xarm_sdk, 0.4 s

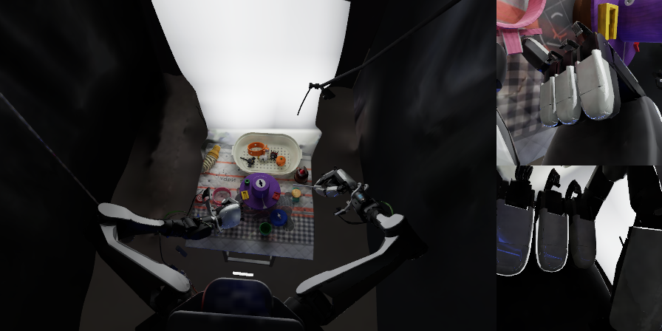R 454 -277 110, 16 98 -13, -95 18 24, 13, tips 36 90 69, 38 51 74, 22 74 7, 37 72 -7, 50 71 -23. L 373 99 35, 43 15 -89, 28 -96 -3, 13, tips 25 -90 76, 25 -49 77, 19 -76 9, 34 -74 0, 49 -77 -18. Camera -94 -8 1162, 52 1 -86, 4 -100 1
right.set_servo_cartesian([453.7, -276.5, 109.6, 118.0, 74.5, -161.8])
right.set_gripper_position(120)
right.move_thumb(36.1, 90.0, 68.7)
right.move_index(38.0, 50.7, 73.8)
right.move_middle(21.9, 74.2, 6.7)
right.move_ring(37.5, 72.2, -6.6)
right.move_little(49.6, 71.5, -22.6)
left.set_servo_cartesian([373.0, 98.9, 34.9, -178.2, -26.9, 15.4])
left.set_gripper_position(122)
left.move_thumb(25.2, -90.5, 76.1)
left.move_index(25.1, -49.5, 77.1)
left.move_middle(19.0, -75.8, 9.0)
left.move_ring(34.4, -74.2, 0.1)
left.move_little(48.8, -77.2, -18.4)

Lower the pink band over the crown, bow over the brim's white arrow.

right.set_servo_cartesian([453.6, -276.4, 109.6, 117.9, 74.5, -162.0])
right.set_gripper_position(0)
right.move_thumb(36.1, 90.7, 68.9)
right.move_index(38.0, 50.4, 73.9)
left.set_servo_cartesian([378.7, 132.4, 106.9, -169.7, -15.7, 23.3])
left.set_gripper_position(0)
